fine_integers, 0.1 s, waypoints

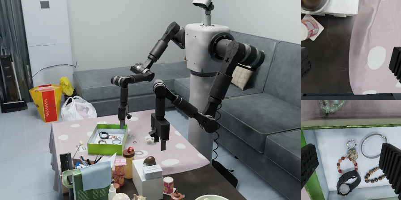R 551 -45 95, 10 6 -99, 40 91 10, 62. L 483 432 191, -1 -2 -100, 2 -100 2, 80. Camera 984 1680 916, -32 -88 -34, -94 34 0
55077,-4478,9546,6335,29872,1255,6232,48311,43192,19110,31253,354,-113,8000

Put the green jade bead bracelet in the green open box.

49846,-3651,12946,6241,30271,771,6250,48311,43192,19110,31253,380,-113,8000
